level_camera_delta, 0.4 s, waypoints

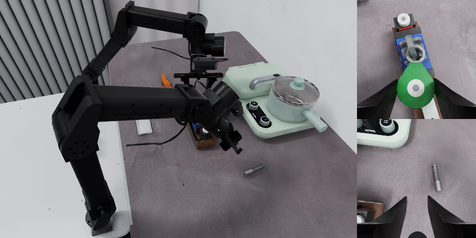R 156 560 463, 55 81 20, 38 -3 -92, 28. L 66 564 667, 0 87 -49, -100 0 0, 50. Camera 687, -1 71 70, 100 1 0

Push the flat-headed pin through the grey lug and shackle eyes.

R547576451494489521499 L500500500500500500489
